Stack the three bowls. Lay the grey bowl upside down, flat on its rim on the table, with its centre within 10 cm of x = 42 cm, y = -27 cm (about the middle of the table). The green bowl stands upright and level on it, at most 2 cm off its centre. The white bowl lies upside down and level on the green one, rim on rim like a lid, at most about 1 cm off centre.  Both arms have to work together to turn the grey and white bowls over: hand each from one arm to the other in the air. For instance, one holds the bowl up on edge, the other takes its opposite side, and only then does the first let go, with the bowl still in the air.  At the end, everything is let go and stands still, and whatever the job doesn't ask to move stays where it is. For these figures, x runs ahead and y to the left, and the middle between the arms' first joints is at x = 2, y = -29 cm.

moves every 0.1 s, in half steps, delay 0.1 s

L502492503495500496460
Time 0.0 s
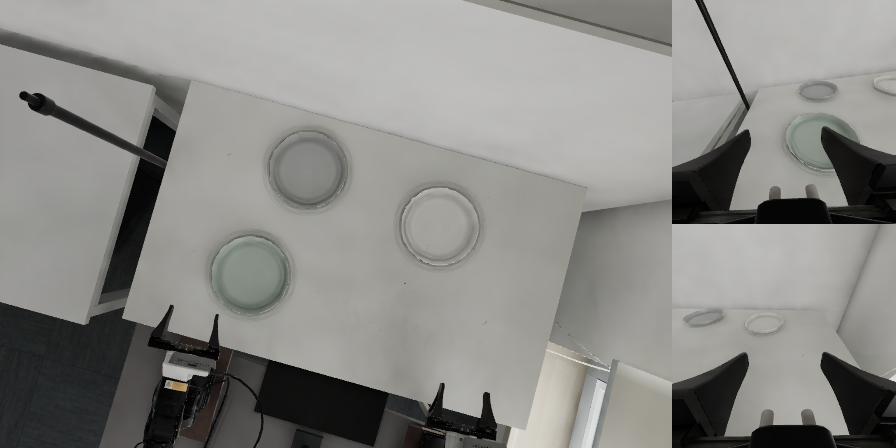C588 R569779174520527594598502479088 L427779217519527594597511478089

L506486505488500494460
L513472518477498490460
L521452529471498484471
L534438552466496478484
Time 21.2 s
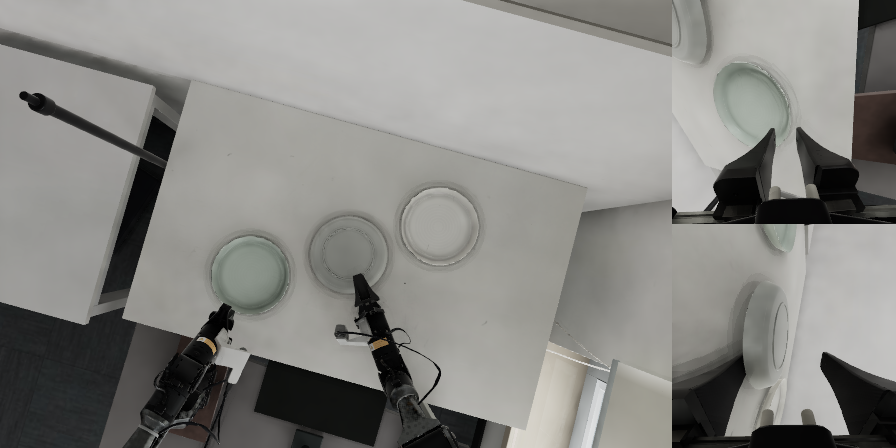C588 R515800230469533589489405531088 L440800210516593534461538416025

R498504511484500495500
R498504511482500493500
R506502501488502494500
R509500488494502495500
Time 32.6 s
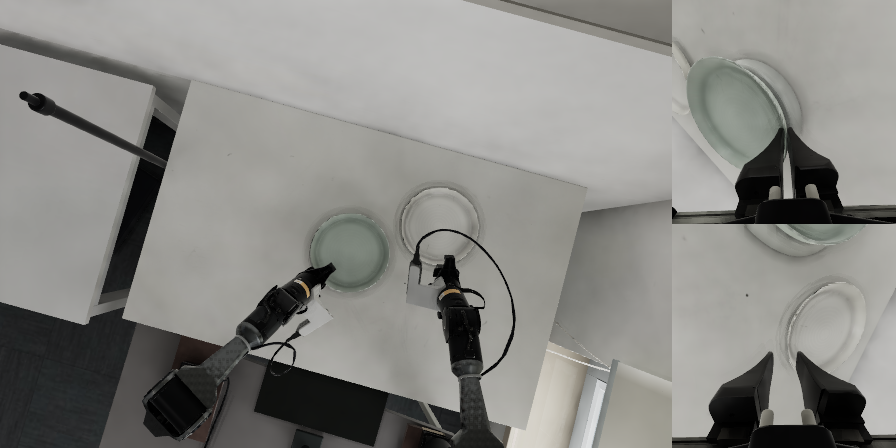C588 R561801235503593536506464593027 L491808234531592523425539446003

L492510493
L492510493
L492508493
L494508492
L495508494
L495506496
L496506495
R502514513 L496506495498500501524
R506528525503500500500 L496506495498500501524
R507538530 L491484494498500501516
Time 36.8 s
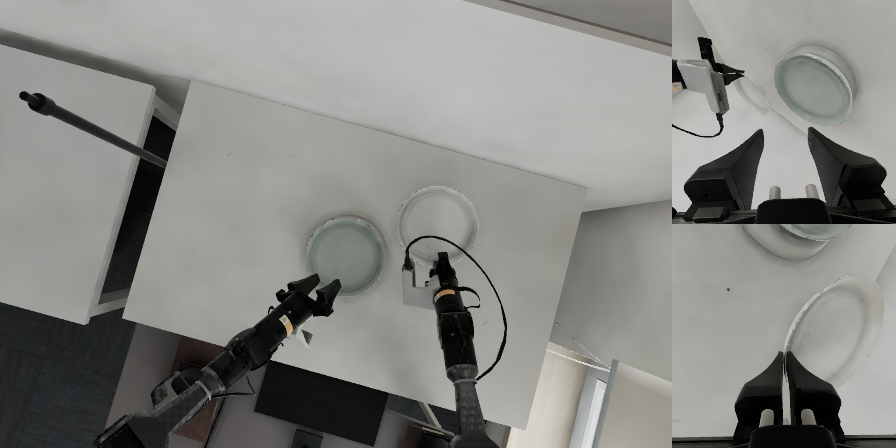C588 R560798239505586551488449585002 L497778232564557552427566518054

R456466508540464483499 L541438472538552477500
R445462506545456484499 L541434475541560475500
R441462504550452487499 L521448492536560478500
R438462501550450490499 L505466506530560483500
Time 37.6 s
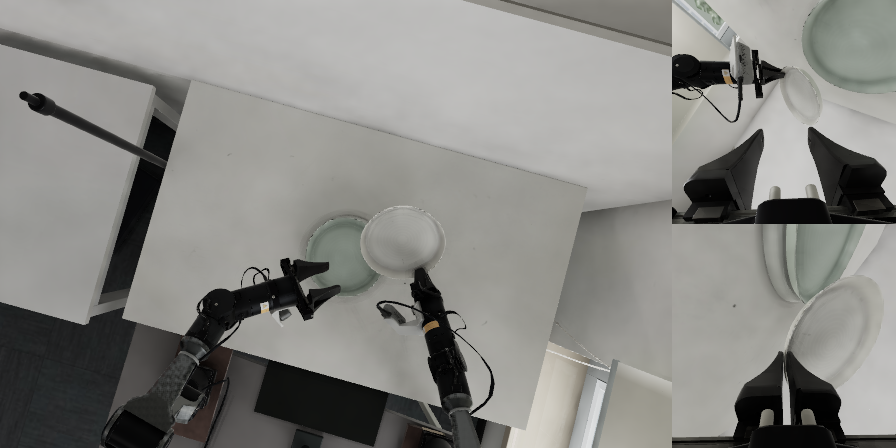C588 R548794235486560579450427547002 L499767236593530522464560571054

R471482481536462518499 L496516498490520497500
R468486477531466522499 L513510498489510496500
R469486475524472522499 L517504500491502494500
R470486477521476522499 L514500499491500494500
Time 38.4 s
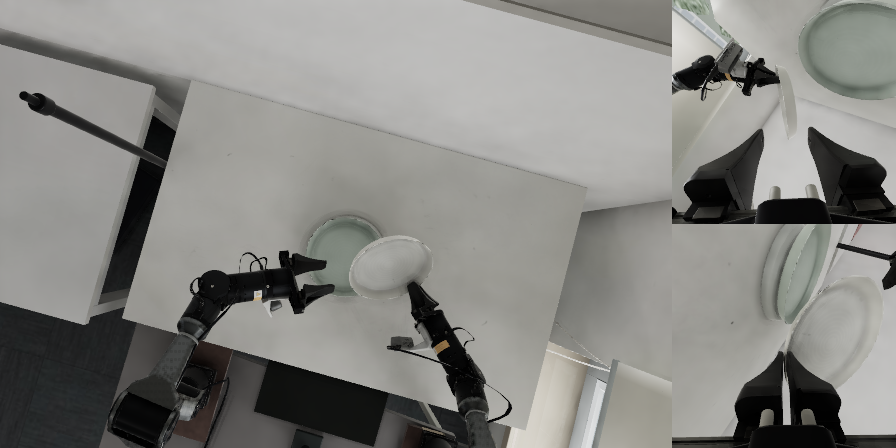C588 R544793228459540582450415516002 L497770236594531510472560575054

R487490502506496511499 L507498500492498493500
R490490503506496511499 L506496501494500495500
R490490503506496511499 L503496498
R490490503506498511499
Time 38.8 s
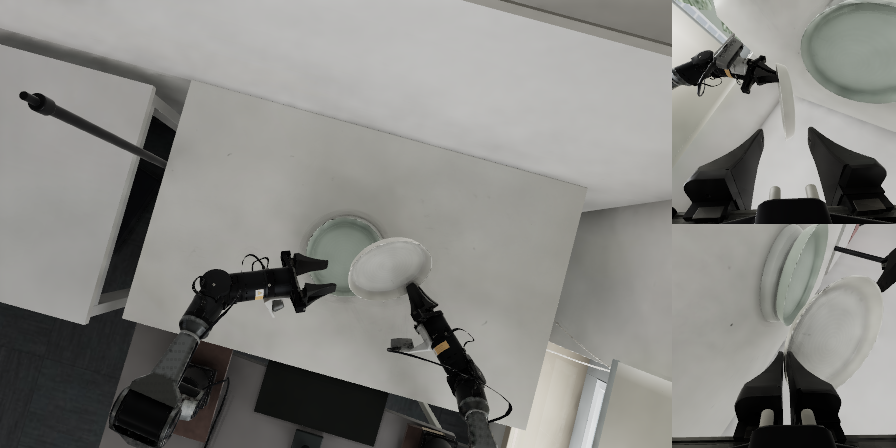C588 R543793227458539582450415515002 L498770236595530510472563573054

R490490503506498511499
R492490503503498508499
R496494501
R498496501
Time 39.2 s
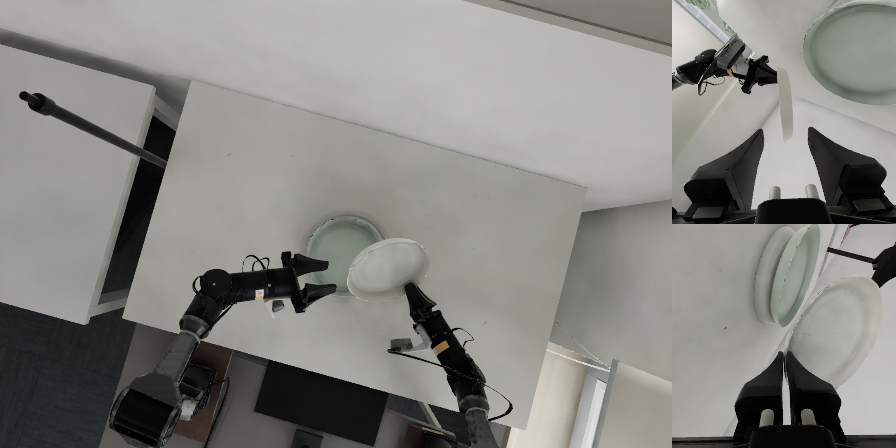C588 R542792228455536582453412513002 L498770236595530509473564572054

hold
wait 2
L522504509498502497491
L543510518495504494491
L555512517494504492495
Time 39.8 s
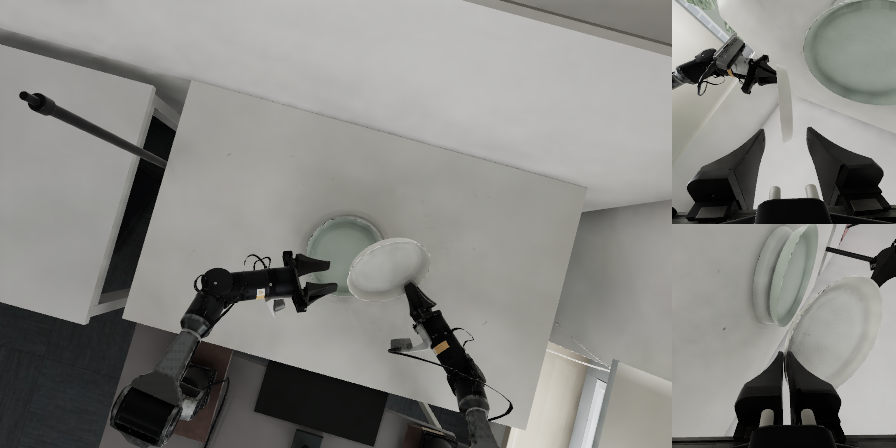C588 R542792228455536582454412513002 L500770236595529508474565572049

L554512512496502495500
L542508506
L535506507
L523506508
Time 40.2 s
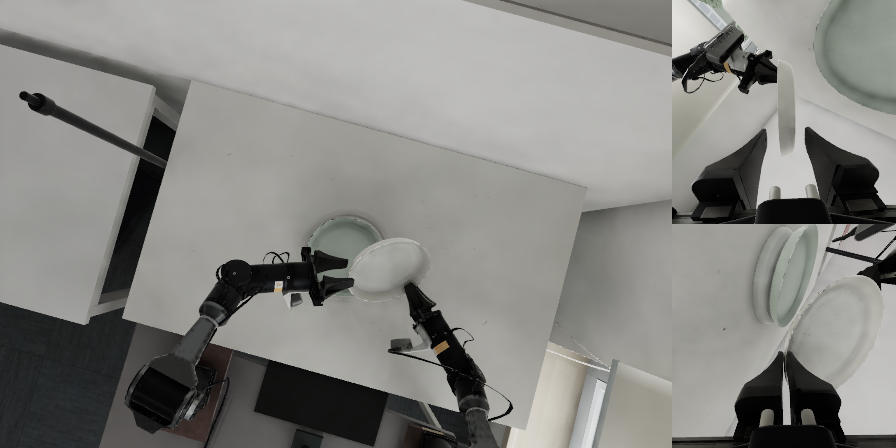C588 R542792228455536582454412513002 L508772238596526505478568570046

L518506507
L509502506
L504500505
L499498506
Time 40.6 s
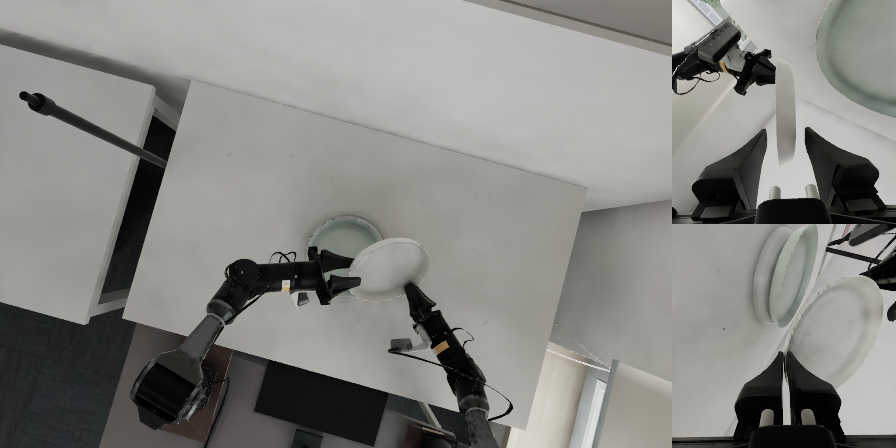C588 R542791228455535582454412513002 L511773238596526505478569569046

L499498506
L498498504
L498498504
hold
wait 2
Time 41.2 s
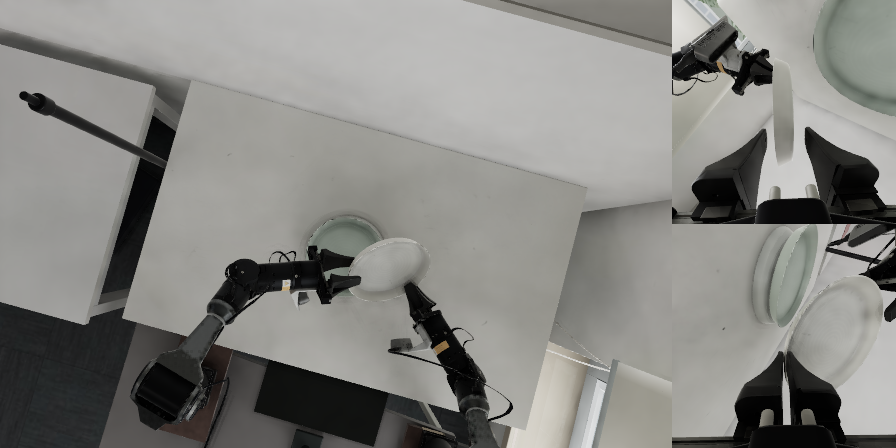C588 R542791228455535582454412513002 L511774239596527506477568570046

hold
hold
hold
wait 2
L500500500500500500460
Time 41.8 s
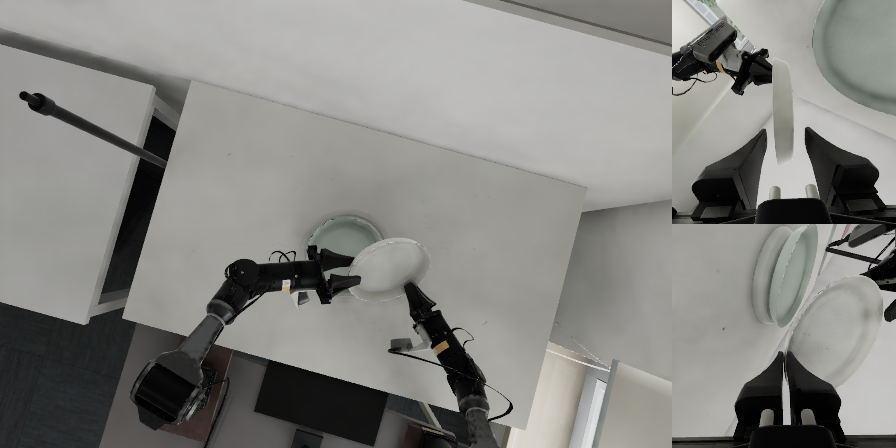C588 R542791228455535582454412513002 L511773239596527506476567570046

L500500500500500500460
L500500500500500500468
L500500500500500500480
L500500500500500500480
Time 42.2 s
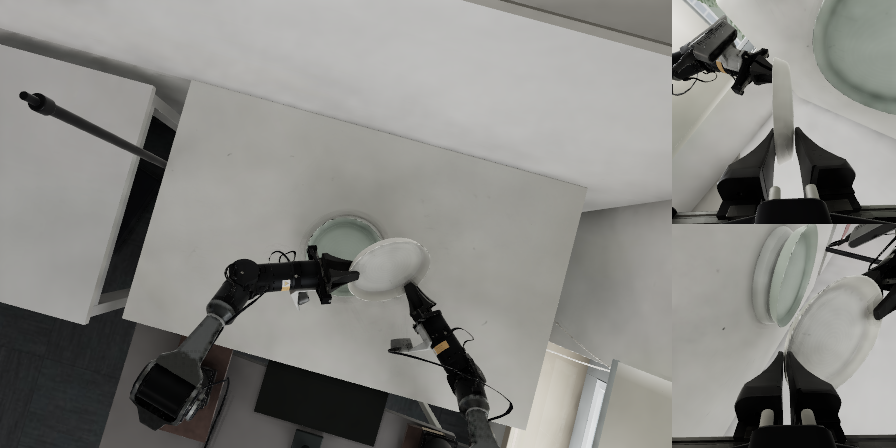C588 R542791228455535582454412513002 L511773239596527506476567570021

L500500500500500500480
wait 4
R500500500500500500527
R500500500500500500527
R505498494500500500519
R508498484
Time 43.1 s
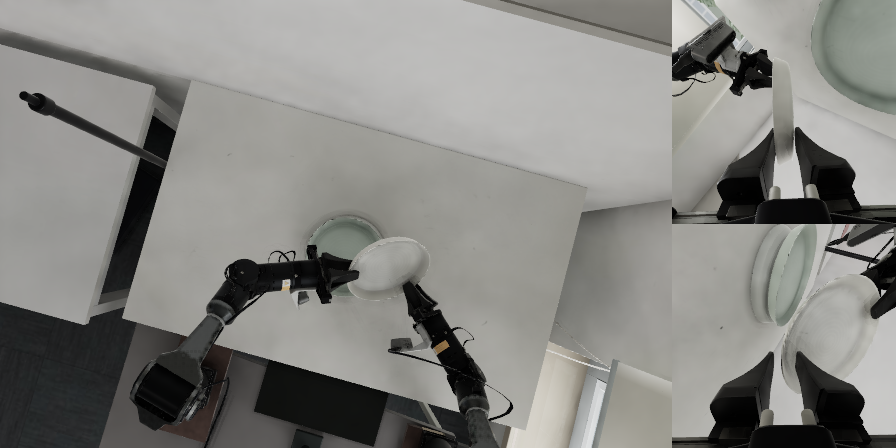C588 R542791228455535582454412512027 L511774239596527507476567570021

R517494472 L502498496
R523494463
R535484469500508503500 L505496496493498498490
R544472479501516504500 L508494497486492498490
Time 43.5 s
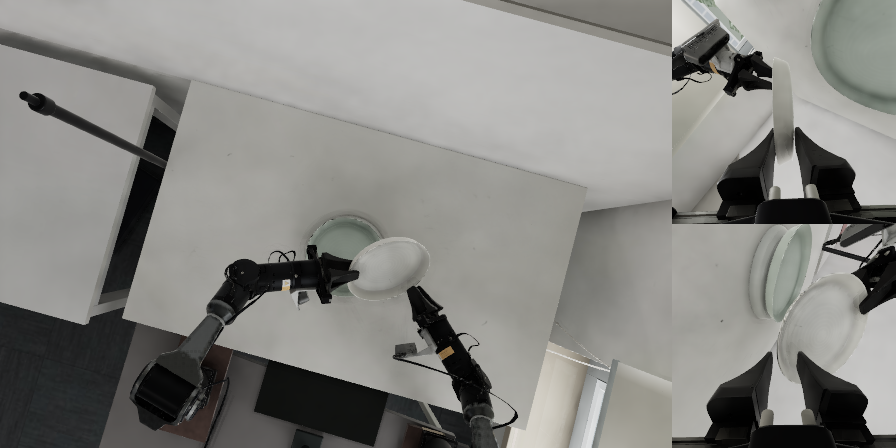C588 R545787225455533583454412510028 L511774239596527507476567570021

R559454499503524508500 L513488498473484497490
R568444511503530510500 L516484501462476496490
R580436520505536514500 L517480502451468494490
R587426527506540515500 L517480502444464492490
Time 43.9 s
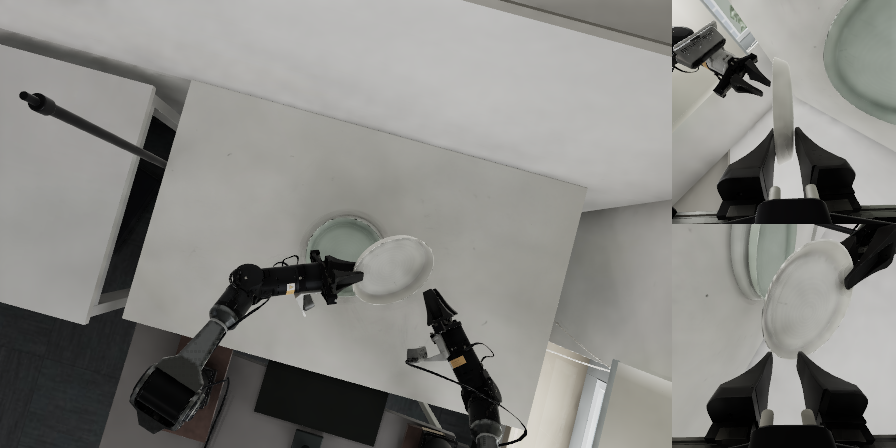C588 R553777226463526589459409510028 L514772238595528511471576559021

R586426526508540517500 L514480499440462490490
R581430522507538520500 L512482499439462488490
R570444513506532518500 L509484496439464488490
R560456510505528516500 L506484495439464488490
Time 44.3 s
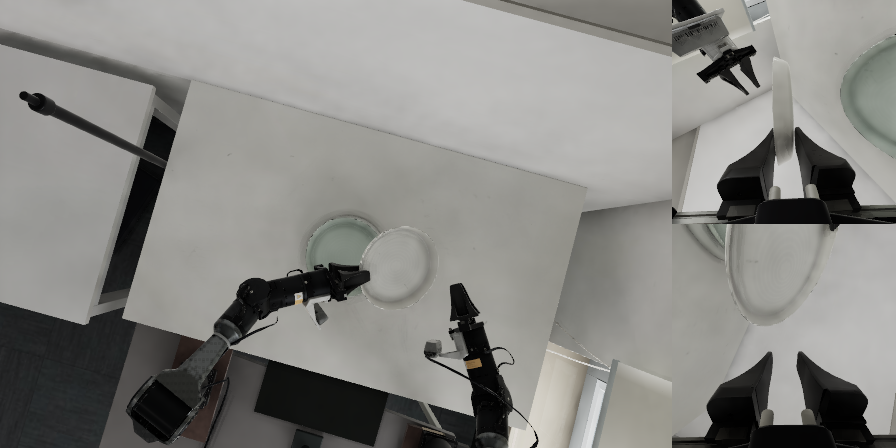C588 R563763230478517596468406509028 L516770237593529521466590527021

R548472507501522512500 L504486492439464488490
R541484505500518510500 L502488489438464487490
R531498502498514507500 L497490490439464485490
R524506502496512505500 L496490491441466484490
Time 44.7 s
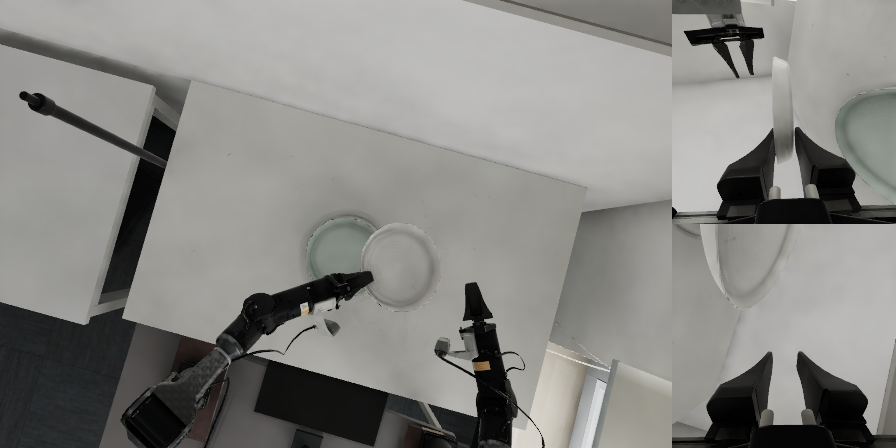C588 R568756230485512598474404508028 L517768235590532531470595489021

R521510502495510504500 L495490494442466483490
R520512503495508504500 L494490495442466483490
R517512502494508502500 L490492497444466485490
R517512502494508502500 L489492498445464483490
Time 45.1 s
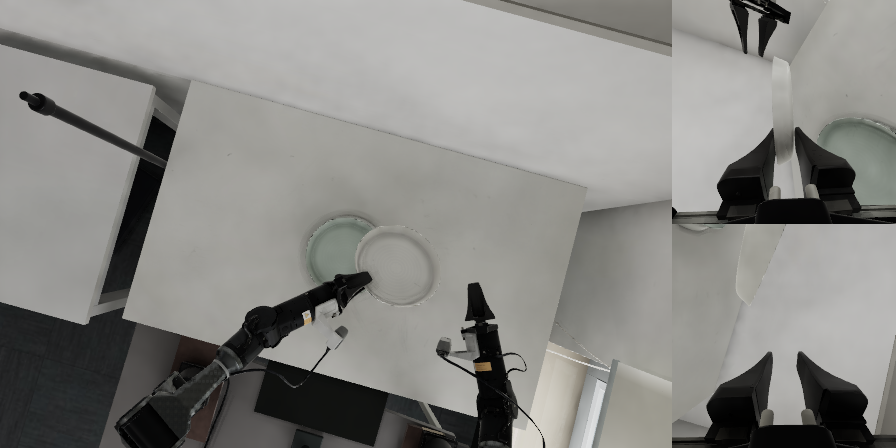C588 R569756230486512598475404508028 L517767234585536539484587454021

R515512504494506502500 L488492501447464482490
R510506503 L488490501447464479490
R507504502 L488490504449464478490
R503504500 L486488505450466480490
